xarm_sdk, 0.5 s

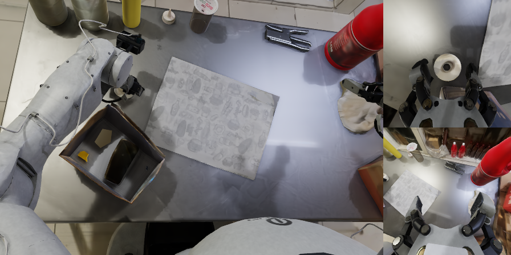R 456 -346 279, 79 22 -58, 25 -97 -3, 120. L 503 226 31, 21 -17 -96, -42 -91 7, 83. Camera 150 207 867, 26 -19 -94, -3 -98 19
right.set_servo_cartesian([456.0, -345.9, 279.0, -177.0, -54.7, 12.0])
right.set_gripper_position(850)
left.set_servo_cartesian([503.5, 226.3, 31.5, 175.9, -15.1, -23.6])
left.set_gripper_position(585)

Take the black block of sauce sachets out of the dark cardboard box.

left.set_servo_cartesian([503.6, 231.1, 102.6, 175.9, -14.9, -23.4])
left.set_gripper_position(591)
